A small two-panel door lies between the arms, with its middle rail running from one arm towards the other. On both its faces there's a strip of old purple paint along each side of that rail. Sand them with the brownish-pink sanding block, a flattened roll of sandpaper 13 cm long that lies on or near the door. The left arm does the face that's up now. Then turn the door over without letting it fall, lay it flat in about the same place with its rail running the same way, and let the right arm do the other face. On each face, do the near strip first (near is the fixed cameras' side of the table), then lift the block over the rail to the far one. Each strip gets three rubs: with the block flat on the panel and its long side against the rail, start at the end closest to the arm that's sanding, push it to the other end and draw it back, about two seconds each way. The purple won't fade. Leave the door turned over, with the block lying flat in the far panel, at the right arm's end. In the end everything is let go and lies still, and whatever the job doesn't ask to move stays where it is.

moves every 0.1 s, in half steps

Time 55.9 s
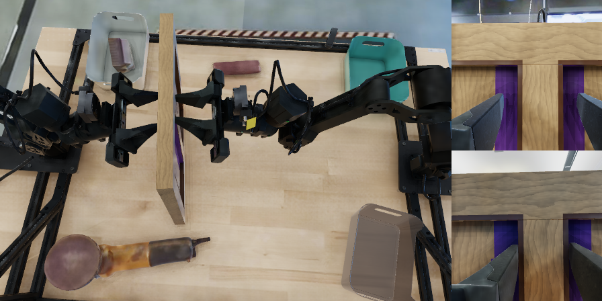C568 R478626318408462494494500600036 L474625319594467506506499400056

L506500501
L506502501
L508500502
L509500500
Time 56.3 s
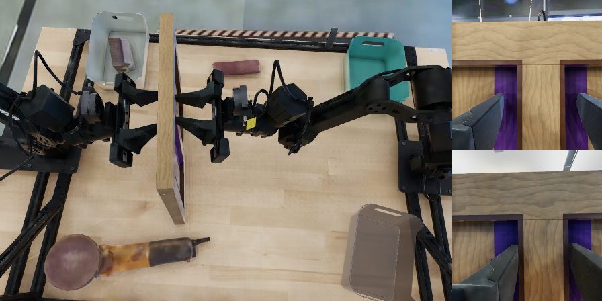C568 R478626318408462494494500600036 L475625319594466506507499400056

L509502500
L507502499
L506502501
L500500500
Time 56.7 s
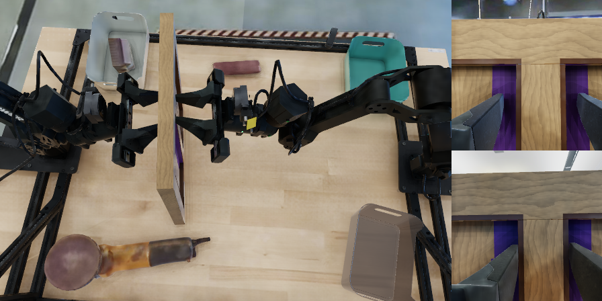C568 R478625318408461494493500600036 L477625318594465506506499400056

L500500500
hold
L500502500
L497504501
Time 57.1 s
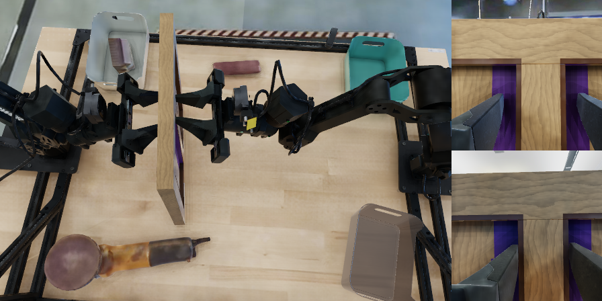C568 R478625318408462494493500600036 L476625318594465506506499400056

L497504501
hold
L499500502500500500460
L499498502500500500460
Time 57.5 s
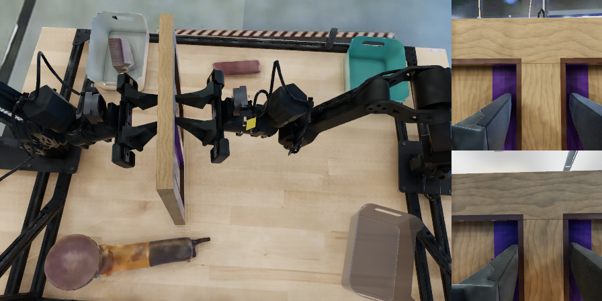C568 R478626318408462494493500600036 L476626318594466506506499400040

L500500500500500500460
L500500500500500500466
L500500500500500500465
L500500500500500500465
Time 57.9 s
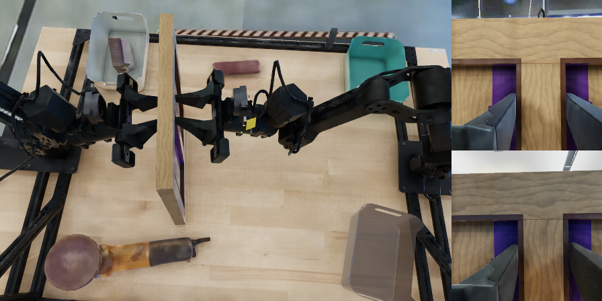C568 R478626318408462494494500600036 L476626318594466506506499400036

R500502500 L500498500
R500506500 L498496499
R500504500501500498490 L498494499499500497490
R497506501 L497496501
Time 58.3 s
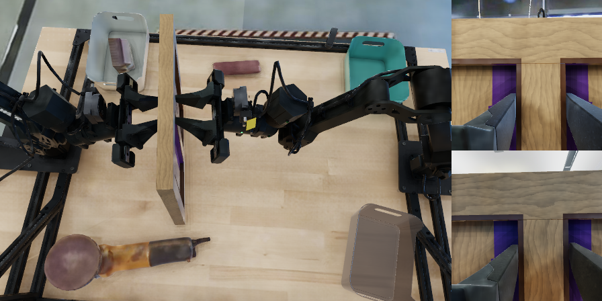C568 R478626318408462494494500600036 L476626318594466506506500400036

R498506499 L500496500
R498504499 L500494500
R498506499
hold
hold
L500496500
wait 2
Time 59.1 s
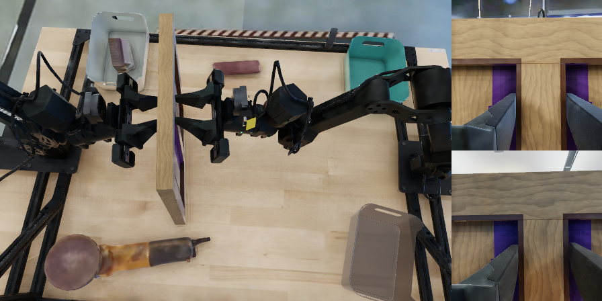C568 R478626318408462494493500600036 L476625318594466506506500400036

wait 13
R502500501498500499531
R502500501498500499531
R505500498500500500528
R504506500501500498509
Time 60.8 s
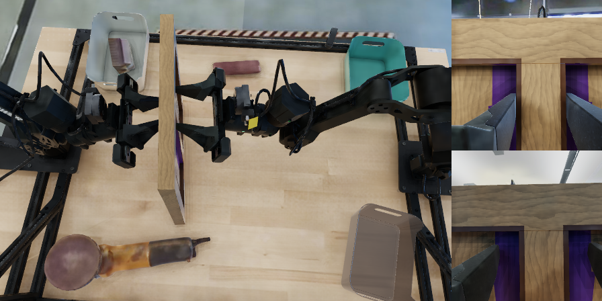C568 R479624318408461494494500600065 L476626318594467506507500400036

R516506503
R529506505
R547512523499500493500
R561518539499500488500
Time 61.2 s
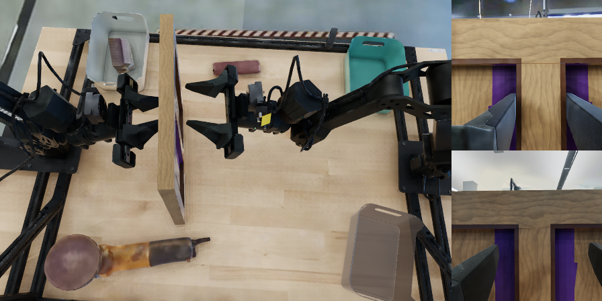C568 R486625321407463494494500600066 L476626318594467506507500400036

R558530564501500480500
R545538585501500476500
R537544601501500471500
R535546606500500469500
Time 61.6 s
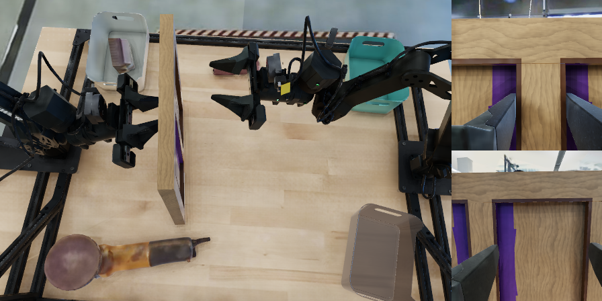C568 R495632339403478495495500600066 L476626318594466506507500400036

R534548608501500467500 L513506500501500507490
R534546608501498467500 L528510498501500512490
R534544608503498468500 L549518500499500520490
R534546608502500470500 L563524500498500526490
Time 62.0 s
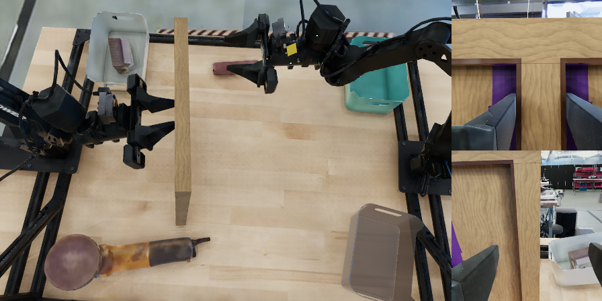C568 R503640361400500494494500600066 L483628318597476506507500400036

R535546611502502470500 L575526501499500533490
R534546608500500469500 L581528502498500537490
R535550604501500467500 L589530506498500539490
R537552601501500467500 L593534506498500539490
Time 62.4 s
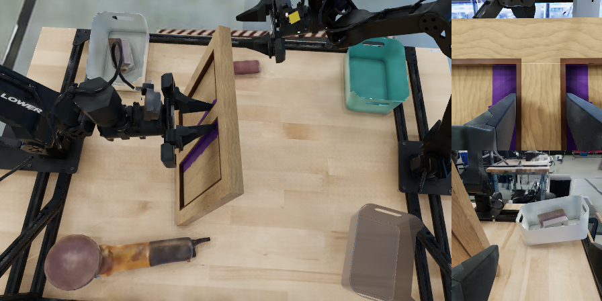C568 R510649383402521495495500600066 L500634319600501506506500400036

R545562580501500467500 L591542505498500541490
R552572561502500465500 L589548506499500542490
R560586536500500464500 L584558506498500544490
R566592519500500464500 L580566506498502544490
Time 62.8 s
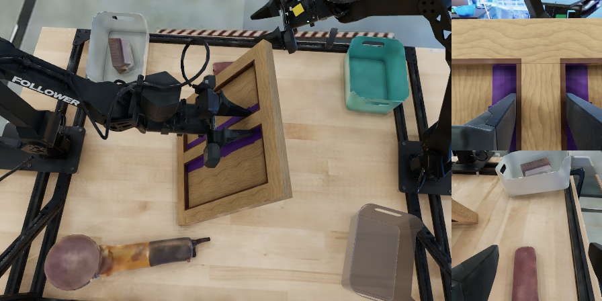C568 R521663394410543495494500600066 L517644320595529506506500400036

R557584506500500469500 L572572507498500544490
R549568504502500474500 L566578506498500546490
R533548501500500482500 L557586506498500546490
R522532500499500488500 L552590508498500546490
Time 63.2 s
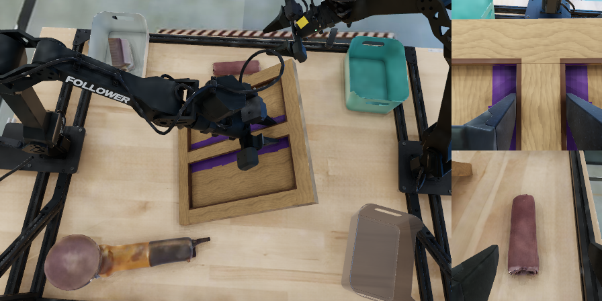C568 R530675394418556495494499600066 L531658321583556504506500400036

R511516501498502495500 L544594506499500547490
R504506497 L538600505498500548490
R501504498 L527594504498500544490
L521586503498500539490
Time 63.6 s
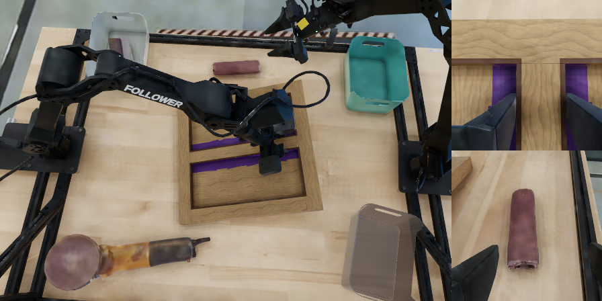C568 R530676394418557495494499600066 L538677322562578503506500400036

L511572501499500533490
L507558504498500526490
R501504498 L502544501499500520490
L502534501499500515490
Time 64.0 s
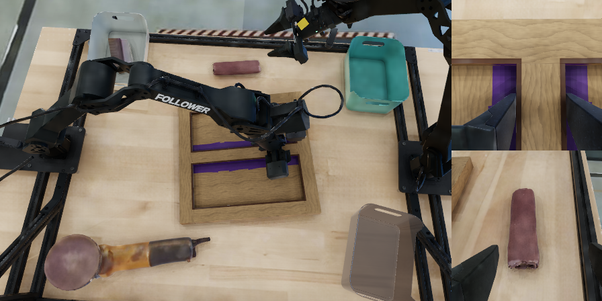C568 R530676394418558495494500600066 L540687322549587503506499400036

L500528500500500513490
L496528498500500513490
L497524501500500509490
L496522500500500509490
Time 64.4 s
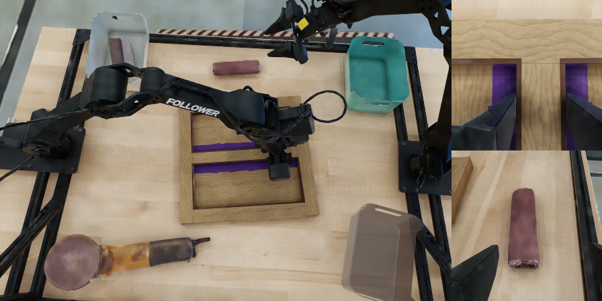C568 R530676394418558495494500600066 L540691322543590502506499400036

L496514500501500507490
L495510502
L497504501
L496504503
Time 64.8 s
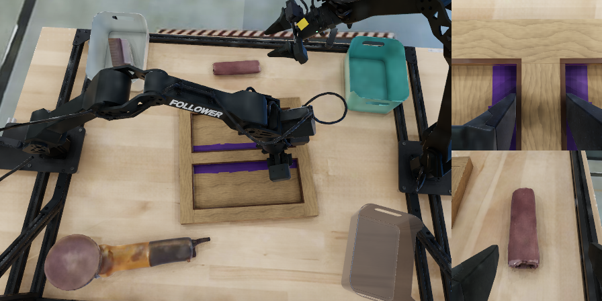C568 R530676394418558495494500600066 L540692322542591502506499400036

L494504499
L495504502
L497504501
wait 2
L498504499
L498506499
L497510501
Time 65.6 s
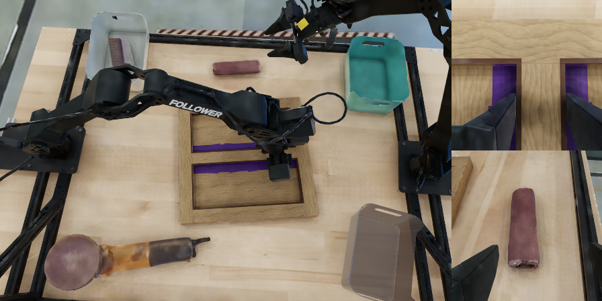C568 R530676394418558495494500600066 L540692322542591502506500400036

L499510502
L500512500
L499514502
L500500500
hold
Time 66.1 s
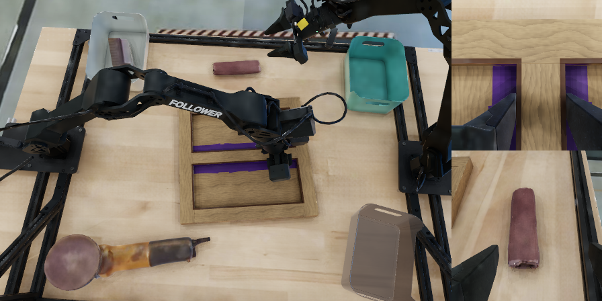C568 R530676394418558495494500600066 L540692322542591502506500400036

hold
L498504499
hold
R489510495 L499502502500500500521
R478516491 L499500502500500500521
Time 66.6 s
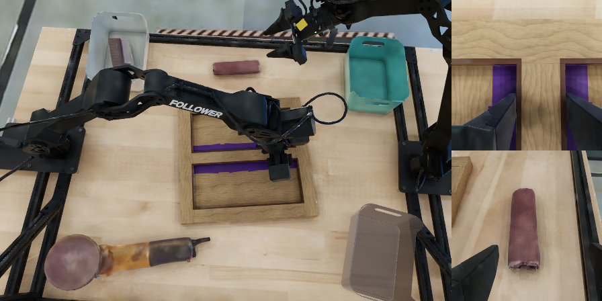C568 R529677394418558495494500600066 L540692322542591502506500400044

R451536478 L497498501500500500519
R431548473500498500500 L498498499
R428552474 L496484500
R434546481 L494470499
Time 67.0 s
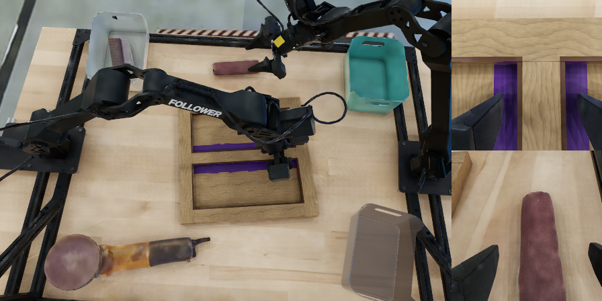C568 R516686389419558494493500600066 L539691322542591503506500400055

R448534492 L477456497499500497500
R460526496 L463444498
R472518497 L435456497500500491500
R480514499 L417470492501500489500
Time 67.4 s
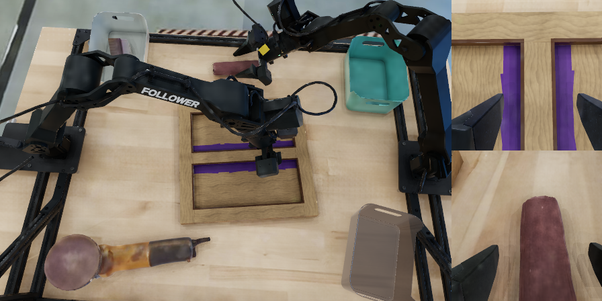C568 R509692388419558495493500600066 L530682322545589503506500400055

R489508499 L396486493501500485500
L385494493501500485500
L380498494500500482500
L380498494500498482500
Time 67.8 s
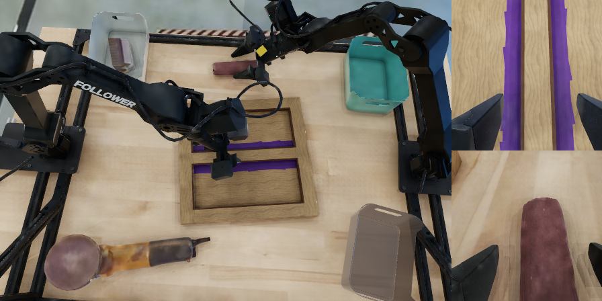C568 R508692388419558495493500600066 L507680320555583503506500400055

L381496493500500482500
L379496492500500482500
L383498493500500482500
L387498493500498482500
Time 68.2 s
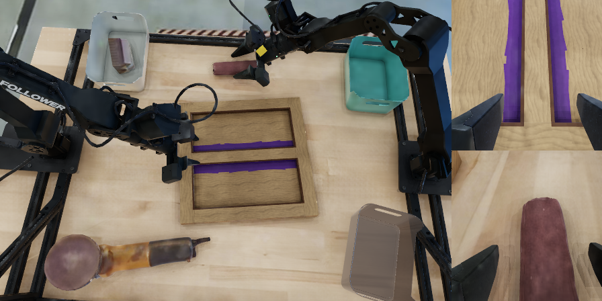C568 R508692388419558495493500600066 L483679319565576504506500400055

L405496493501500485500
L420500494501500489500
L448498497499500493500
L469498500
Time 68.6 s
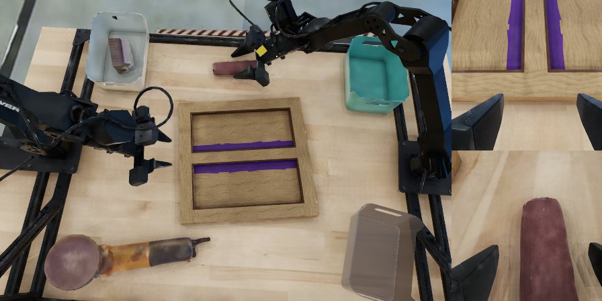C568 R508692388419558495493500600066 L469679318570571505506500400055

L487498500
L495500497
hold
hold
